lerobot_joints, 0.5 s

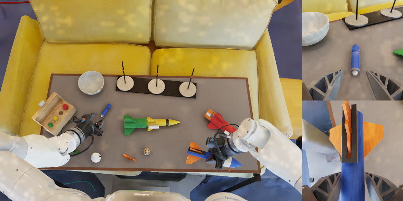R joints -131 5 105 -119 35 31 53, 257 -243 310, -7 36 -93, 96 -22 -16, 30. L joints 170 30 -103 -106 -86 -34 15, 432 246 244, 74 -37 -57, -45 -89 0, 35. Camera -14 3 1459, 41 0 -91, 5 -100 2
{"right_j1.pos": -130.8, "right_j2.pos": 5.2, "right_j3.pos": 105.3, "right_j4.pos": -119.0, "right_j5.pos": 34.7, "right_j6.pos": 30.9, "right_j7.pos": 53.4, "right_grip.pos": 37, "left_j1.pos": 169.7, "left_j2.pos": 29.9, "left_j3.pos": -102.8, "left_j4.pos": -105.5, "left_j5.pos": -85.7, "left_j6.pos": -34.3, "left_j7.pos": 15.0, "left_grip.pos": 43}

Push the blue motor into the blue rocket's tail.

{"right_j1.pos": -130.8, "right_j2.pos": 5.2, "right_j3.pos": 105.3, "right_j4.pos": -119.0, "right_j5.pos": 34.7, "right_j6.pos": 30.9, "right_j7.pos": 53.4, "right_grip.pos": 0, "left_j1.pos": 170.5, "left_j2.pos": 31.9, "left_j3.pos": -101.9, "left_j4.pos": -104.5, "left_j5.pos": -86.8, "left_j6.pos": -36.3, "left_j7.pos": 14.9, "left_grip.pos": 44}
